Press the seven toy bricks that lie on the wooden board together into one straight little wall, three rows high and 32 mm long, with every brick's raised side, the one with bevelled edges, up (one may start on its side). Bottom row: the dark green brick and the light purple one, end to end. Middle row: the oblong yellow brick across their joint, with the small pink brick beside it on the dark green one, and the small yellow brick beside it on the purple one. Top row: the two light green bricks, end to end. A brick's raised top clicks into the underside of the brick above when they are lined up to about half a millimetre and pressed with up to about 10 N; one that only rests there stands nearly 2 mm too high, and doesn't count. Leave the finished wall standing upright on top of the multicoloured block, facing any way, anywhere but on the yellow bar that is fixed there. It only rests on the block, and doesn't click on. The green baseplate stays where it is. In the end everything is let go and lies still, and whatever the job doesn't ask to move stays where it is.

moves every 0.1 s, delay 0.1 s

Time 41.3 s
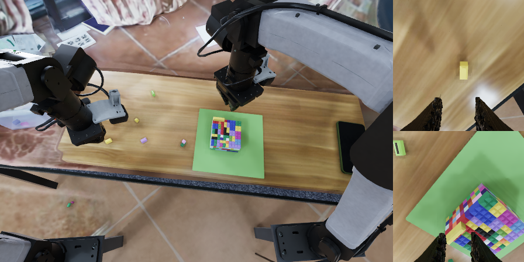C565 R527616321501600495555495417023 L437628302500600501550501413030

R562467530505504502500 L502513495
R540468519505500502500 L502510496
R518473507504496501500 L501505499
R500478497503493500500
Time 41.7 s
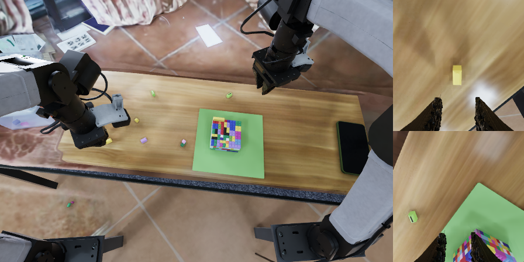C565 R547613332499600497544498410023 L438631301500600498550499413030

R494479494502493500500
R495479495503493500500
R495479496503494501500
R495479496503494501500
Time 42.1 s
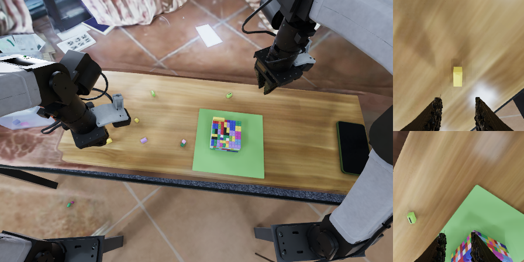C565 R547612331500600496545497411023 L438631301500600499550499413030

R496479496503494501500
R496479496503494501500
R496479496503495501500
R495479496503495501500
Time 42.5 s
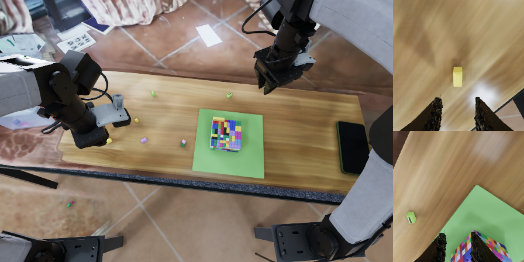C565 R547612331500600496546497411023 L438631301500600499550499413030

R496479496503495501500
R496479496503495501500
R495479496503495501500
R495479496503495501500
R496479496503495501500
R496479497503495501500
R496479496503495501500
R495479496503495501500
R495479496503495501500
R496479497503495501500
R496479496503495501500
R495479496503495501500
R496479496503495501500
R496479497503495501500
R496479497503495501500 L501505501
R495479497503495501500 L502508501500499500500
R496479497503495501500 L503510502
R496479497503495501500 L503507502
R495479497503495501500 L503505504501498499500
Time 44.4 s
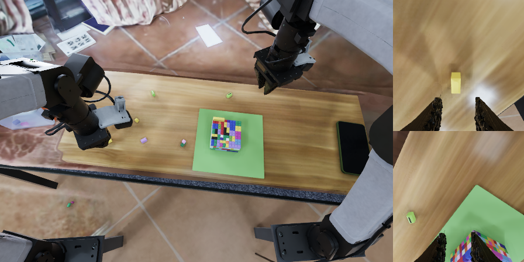C565 R547612331500600496546497411023 L438634301499600498550498414030

R495479497503495501500 L503506504
R496479497503495501500 L503507503
R496479497503495501500 L503507502
R495479497503495501500 L503505502501499500500
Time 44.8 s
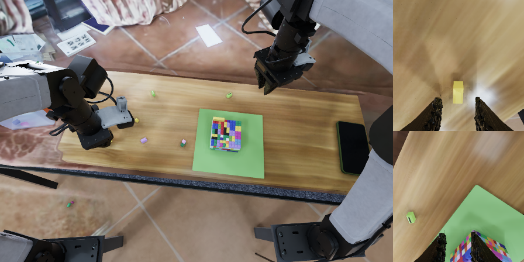C565 R547612331500600496546497411023 L439636302499600498551499414030

R496479497503495501500 L503503502
R496479497503495501500 L502501502
R495479497503495501500
R495479497503495501500
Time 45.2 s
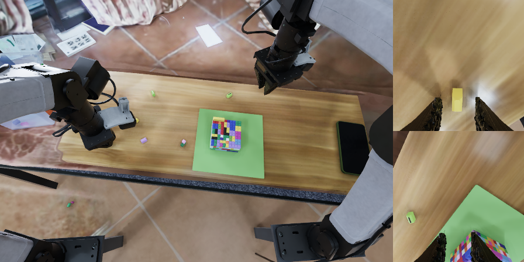C565 R547612331500600496546497411023 L440637302499600499552499414030

R496479497503495501500
R495479497504495501500
R495480497504495501500
R495480497503495501500
R495479497503495501500
R495479497503495501500
R495480497503495501500
R495479497504495501500
R495480497503495501500
R495480497503495501500
R495480497503495501500
R495480497504495501500
R495480497503495501500
R496481497503495501500
R496481498503496501500
R497482497503496501500
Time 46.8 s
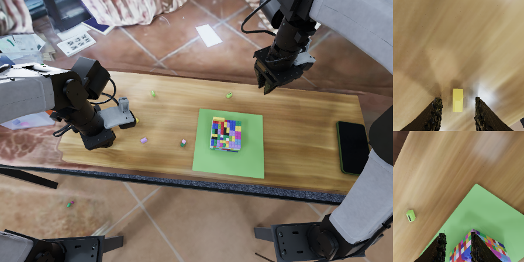C565 R547612331500600496547497412023 L440637302499600499552499415030

R497482497503496501500
R497483497503496501500
R496483497503497501500
R497483498503497501500
R497483498503497501500
R497483498503497501500 L500500500500500500470
R496483498503497501500 L500500500500500500470
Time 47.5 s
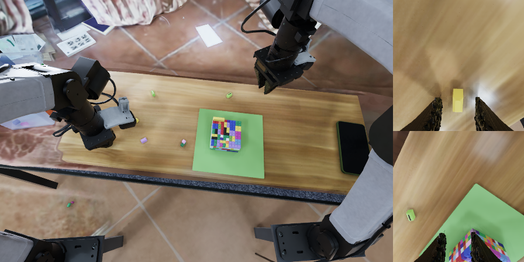C565 R547612331500600496547497412023 L440637302499600499552499415021

R497483498503497501500 L500500500500500500490
R497484498503497500500 L500500500500500500495
R497486497503497500500 L500500500500500500495
R497486497503497500500 L500500500500500500495
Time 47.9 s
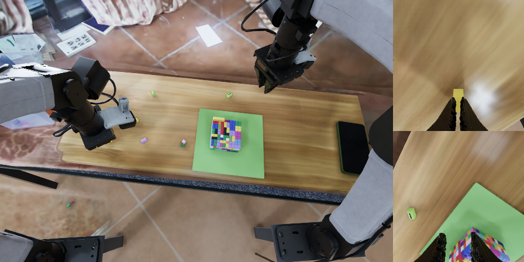C565 R546611331500600496548497412023 L440637302499600499552499415006

R498487498503497501500
R499486498503498501500
R499487498503498501500
R499487498503498501500
R499487498503498500500
R499487498503498500500
R499487498503498501500
R499486498503498501500
R499487498503498500500
R499487498503498500500
R499486498503498501500
R499486498503498501500
R499487498503498501500
R499487498503498500500
R499487498503498500500
R499487498503498501500
R499486498503498501500
R499487498503498500500
R499487498503498501500
R499487498503498500500
R499487498503498500500
R499487498503498501500
R499487498503498501500
R499486498503498500500
R499486498503498500500
R499487498503498501500 L500490500
R499487499503498501500 L500481500
R499487499503498501500 L500468500
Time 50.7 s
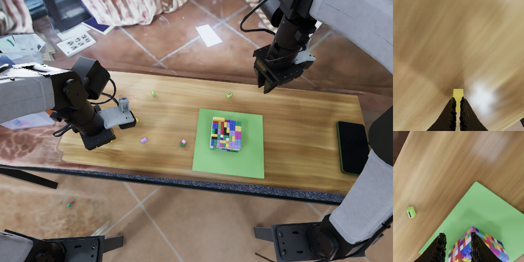C565 R546611331500600496548497412023 L440636303499600499552499415006

R499487499503498501500 L500457499
R499487498503498500500 L516447492
R499486499503498500500 L532441485499499500495
R499487499503498500500 L550445478
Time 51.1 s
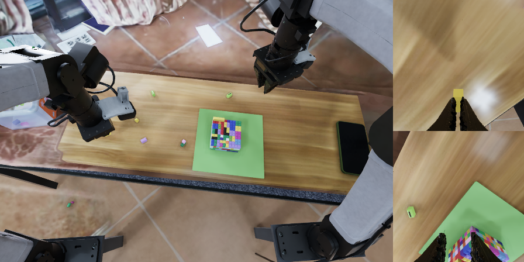C565 R546610331500600496548497413023 L443628305499600500552501414006

R499488499503498500500 L555452473497496500495
R499490499503498500500 L556472474496494500495
R499490498503498500500 L555488478496492501495
R499490498503498500500 L532510487495492502495
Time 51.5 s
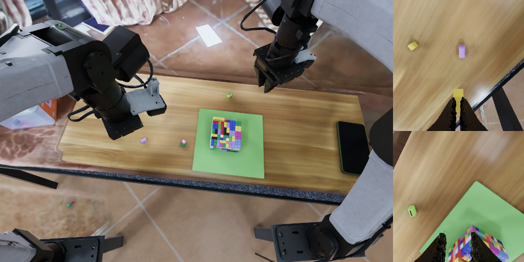C565 R546610331499600497549497413023 L464615302501600504549503413006

R499490498 L509522496494492502495
R499492498 L494523504497493501495
R499492498 L491524509499495500495
R499493499 L494523508499497499495
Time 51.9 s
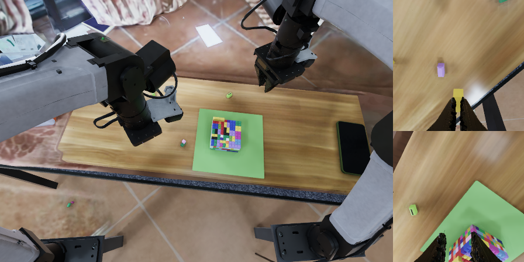C565 R546609331499600497549498413023 L469621300498600499553501415006

R499493498 L496520509
R499493498 L497514507
R499493498 L497510506
R499493499 L498507503
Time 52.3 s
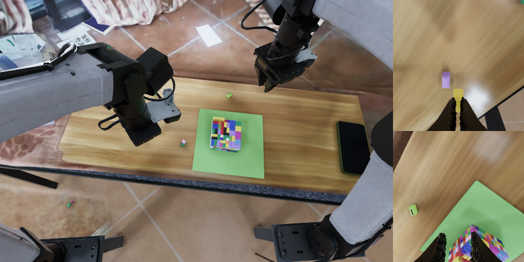C565 R546609331499600497549498413023 L468626302498600499555500417006

R499493499 L498505502
R500494499 L497504500
R500495499 L497503500
R500495499 L497503499
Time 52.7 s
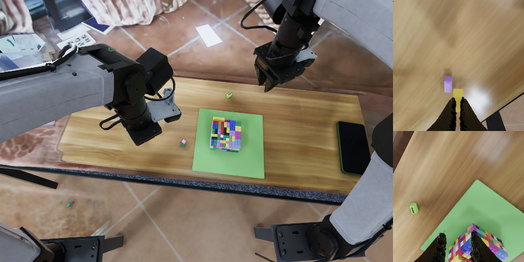C565 R546609331499600498549499413023 L469627303498600500555501417006

R500495499 L497503499
R500495499 L497503499
R500495499 L496503499
R500495499 L496503499
R501496499 L497503499
R501497499 L498502499
L498502499
L498502499
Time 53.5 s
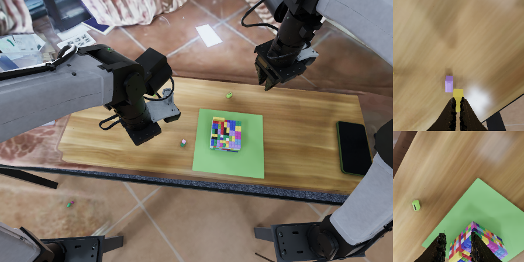C565 R545607331498600500550500413023 L468627303498600500555501417006

R502501500 L498502499
R502501500 L498502499
R502501500 L498502499
R502501500 L498502499
R502501500 L499502499
R502501500
hold
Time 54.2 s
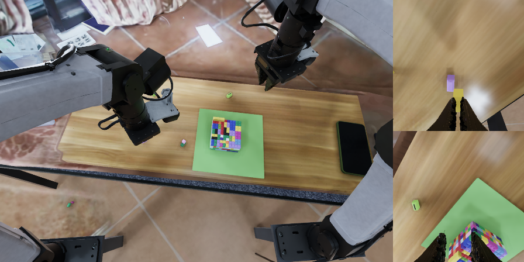C565 R545607330499600500550500413023 L468628303498600499555501417006

hold
hold
hold
hold
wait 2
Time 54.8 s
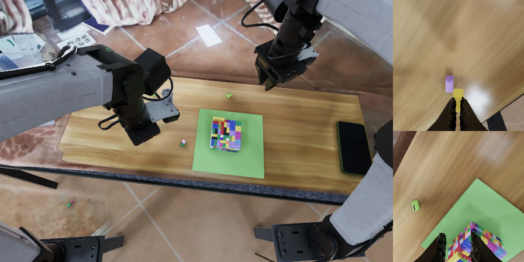C565 R546607330499600500550500414023 L468628303499600499555500416006

hold
L499503501
L498506502
L498508503500501500495
L498508504
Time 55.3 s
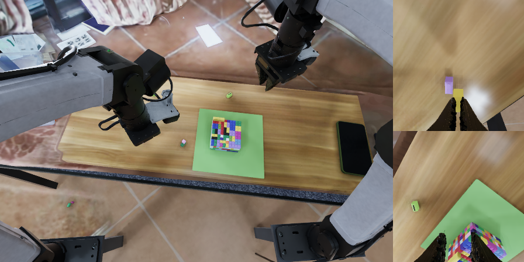C565 R546607330499600500550500414023 L467629302499600498555499416006

L499508505
L499505504
L499504504
L500503503
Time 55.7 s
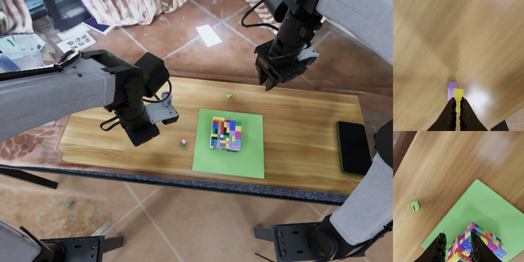C565 R546607330499600500550500414023 L467632303499600498554499416006

L500502503
L500502502
hold
hold
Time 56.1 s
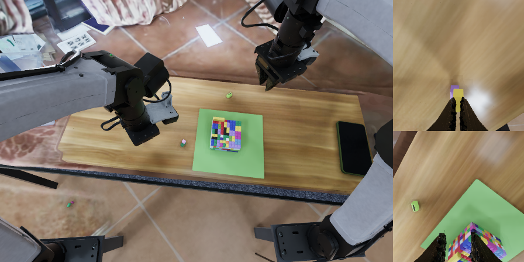C565 R546607330499600500550500414023 L467633304499600498554499416006

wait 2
L499500501
L499501501501501500495
L499502501
L499502502
L499501502
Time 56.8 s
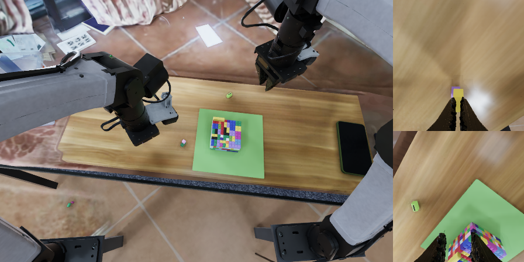C565 R546607330499600500550500414023 L467633304499600499554499416006

L499501503
L500500502
L500500501
hold
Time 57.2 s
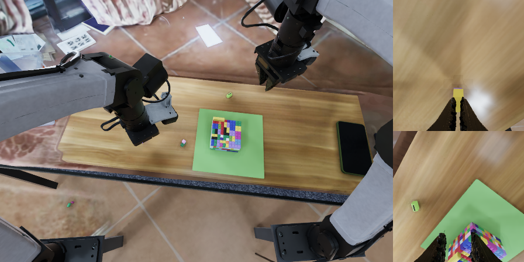C565 R546607330499600500550500414023 L466634305499600499553500415006

hold
hold
L500499502
hold
hold
hold
hold
hold
L500499502
hold
L500499501
L500499501
L500499502
L500499501
L500499502
L500499502
L500499501
L500498502
L500498502
L500499501
L500499501
L500498502
L500498502
L501498501
L500499501
L500499502
L500498502
L500499502
L500499502
L500499502
L499500502
L500499502
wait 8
L500500501
L500501501
hold
L500502501
L499504499499500501495
L498506498
L497508496498500502495
L496511494497500502495
L495514492495500503495
L494517490494500504495
L493520488493500504495
L492522486493500505495
L492522486493500505495
L492522486493500505495
L496511493496500502495
L500501500500500500495
L501494497
L502487495
L504478491
L505468487
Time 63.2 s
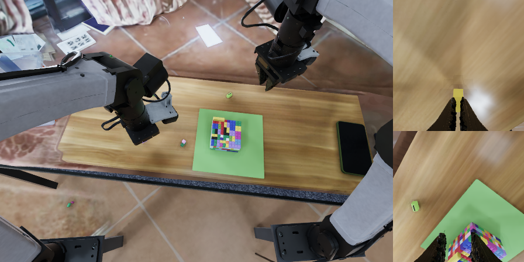C565 R546607330499600500550500414023 L467634305499600499553500415006

L504464483
L503462481
L500468483
L498475486
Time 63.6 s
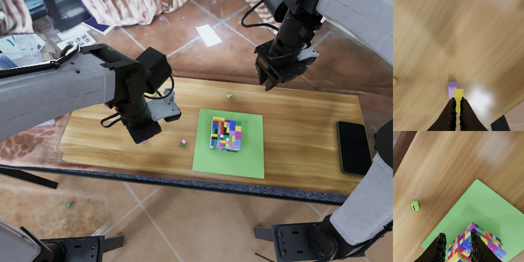C565 R546607330499600500550500414023 L469628304499600500552500415006

L497482488
L498484489
L499484491
L499484491
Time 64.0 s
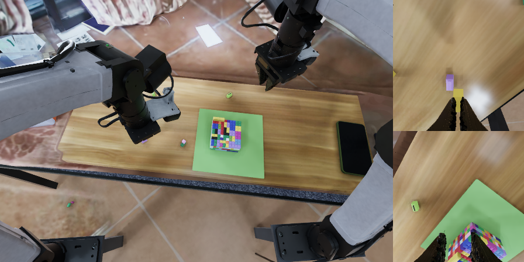C565 R546607330499600500550500414023 L468626303499600499553500415006

L499484491
L499484491
L499484492
L500484492
L499484492
L499484492
L500484492
L499484492
L499484492
L499484491
L499484492
L499484491
L499484491
L499484491
L499484491
L499484492
L500486493
L500491495
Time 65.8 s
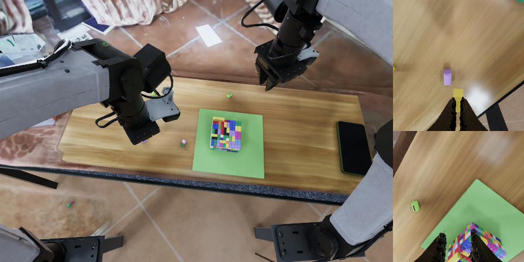C565 R546607330499600500550500414023 L468624302499600499553500415006

L500495497
L500496497
L500496498
L500499499
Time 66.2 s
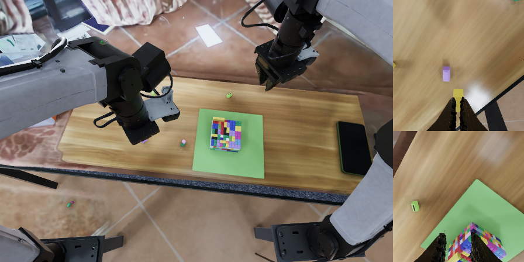C565 R546607330499600500550500414023 L468623301499600499553500415006

L500502500
L499505501
L499508502
L498511503
L498513504
L498516505
L498519505
L497519504
L497518503
